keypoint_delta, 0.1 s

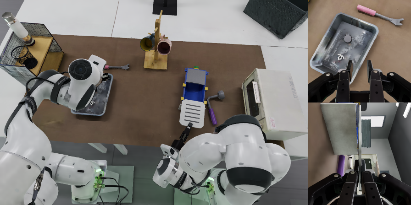R 209 961 299, 51 0 86, 1 -100 0, 5. L -279 793 472, -16 90 41, 93 0 37, 30. Camera 1045, 1 91 41, 100 -1 0

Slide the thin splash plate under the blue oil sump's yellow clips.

R505503512500498501500507501 L500500500504500502496500499
